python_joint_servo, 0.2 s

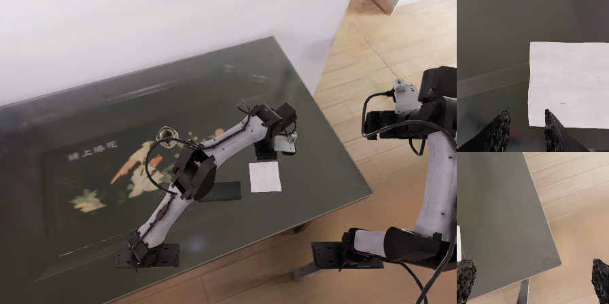R joints -13 76 100 -85 -6 -12, 272 -352 309, 48 1 -88, 1 -100 -1, 94. L joints -50 140 130 -74 1 37, 321 -69 61, 6 -8 -100, -100 -5 -5, 30. Camera -127 43 932, 47 1 -88, 0 -100 -2
right.servo_j([-0.229, 1.333, 1.738, -1.485, -0.110, -0.207])
right.gripper.move(0.094)
left.servo_j([-0.875, 2.439, 2.262, -1.293, 0.012, 0.641])
left.gripper.move(0.030)

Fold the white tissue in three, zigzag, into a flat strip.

left.servo_j([-0.880, 2.470, 2.260, -1.286, -0.002, 0.638])
